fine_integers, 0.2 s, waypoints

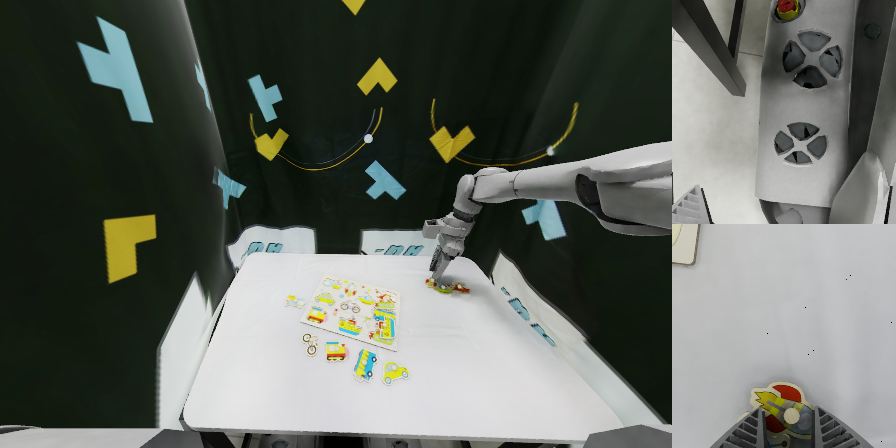R 458 -353 55, 2 10 -99, 99 -17 0, 30. L -117 216 -151, 24 -1 -97, 12 -99 4, 119. Base. Camera -118 24 598, 86 -1 -51, -1 -100 1
45757,-35315,5515,-23485,-19809,-1193,2962,-11676,21560,-15117,30847,1928,3756,11866,0,0,0

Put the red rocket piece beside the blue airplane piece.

45707,-35567,5076,-23494,-19806,-1178,2972,-11667,21546,-15108,30840,1926,3755,11930,-6,-8,-1
